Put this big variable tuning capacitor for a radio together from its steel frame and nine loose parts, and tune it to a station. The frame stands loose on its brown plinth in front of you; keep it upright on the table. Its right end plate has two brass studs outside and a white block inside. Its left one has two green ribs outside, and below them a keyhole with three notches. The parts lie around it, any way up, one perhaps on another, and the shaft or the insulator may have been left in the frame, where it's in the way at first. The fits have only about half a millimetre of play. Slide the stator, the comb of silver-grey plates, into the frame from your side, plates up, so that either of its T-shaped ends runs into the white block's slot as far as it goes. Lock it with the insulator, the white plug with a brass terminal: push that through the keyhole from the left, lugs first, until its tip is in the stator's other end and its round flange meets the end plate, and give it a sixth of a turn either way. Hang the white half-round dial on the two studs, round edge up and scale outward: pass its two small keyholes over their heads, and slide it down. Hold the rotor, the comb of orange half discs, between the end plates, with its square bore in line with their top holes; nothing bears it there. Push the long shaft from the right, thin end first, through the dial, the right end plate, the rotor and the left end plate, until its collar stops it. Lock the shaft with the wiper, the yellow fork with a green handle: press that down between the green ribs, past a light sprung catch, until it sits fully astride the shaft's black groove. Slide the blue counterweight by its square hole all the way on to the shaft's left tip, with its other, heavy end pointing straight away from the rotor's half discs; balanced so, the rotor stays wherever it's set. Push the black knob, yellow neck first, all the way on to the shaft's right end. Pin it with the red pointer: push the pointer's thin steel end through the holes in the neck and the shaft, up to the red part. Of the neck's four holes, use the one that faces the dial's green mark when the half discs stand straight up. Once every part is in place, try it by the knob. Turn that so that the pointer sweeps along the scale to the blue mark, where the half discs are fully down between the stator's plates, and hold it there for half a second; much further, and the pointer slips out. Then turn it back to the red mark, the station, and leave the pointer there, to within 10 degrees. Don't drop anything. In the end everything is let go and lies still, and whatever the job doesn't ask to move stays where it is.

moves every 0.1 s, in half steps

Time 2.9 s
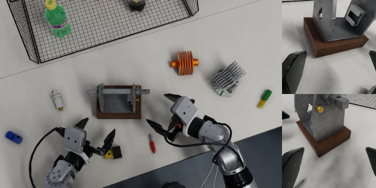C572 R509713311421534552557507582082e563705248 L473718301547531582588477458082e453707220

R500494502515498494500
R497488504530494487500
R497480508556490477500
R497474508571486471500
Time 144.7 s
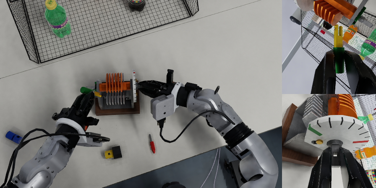C572 R497702323411531534497422563010e565688270 L470685313532534588418557508014e429662236

L503474533531558560490
L501482531524558563490
L500494528516554563490
L492508527508548562490
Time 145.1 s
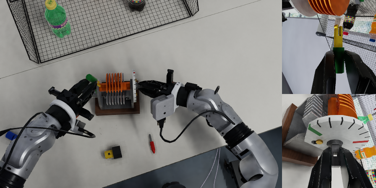C572 R497702323411531534497422563010e565688270 L473680319554535576416519551014e430661242

L491522521502536553490
L483532516499524544490
L485534508500512528490
L489530506501506516490
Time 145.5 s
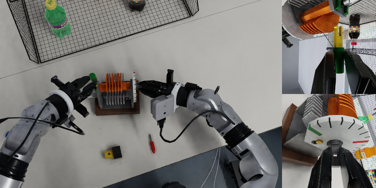C572 R497702323411531534497422563010e565688270 L472687321556548567423502563014e433660247

L493514505503502507490
L495498505
L495490505
L497490504
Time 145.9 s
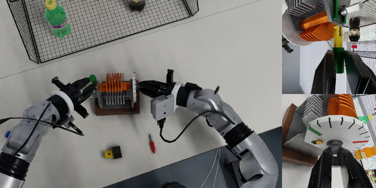C572 R497702323411531534497422563010e565688270 L471689321556549567423500564014e433661248

L497490504
L497490504
L497490504
L497490504
L498492502
L498494502
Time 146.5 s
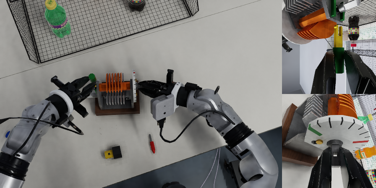C572 R497702323411531534497422563010e565688270 L471688322555549568423499564014e433661248

hold
hold
hold
hold
L500494500
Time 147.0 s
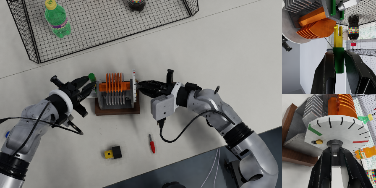C572 R497702323411531534497422563010e565688270 L471687322555548568423499564014e433661248

L500490500
L500492498
hold
hold
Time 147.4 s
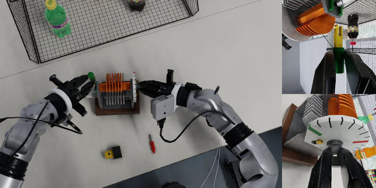C572 R497702323411531534497422563010e565688270 L471686322555548568423498564014e433660248

hold
hold
hold
hold
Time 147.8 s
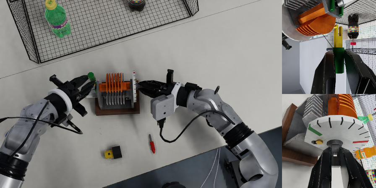C572 R497702323411531534497422563010e565688270 L471686322555548568423499564014e433660248

hold
L500494500
L500488500
L500490502
hold
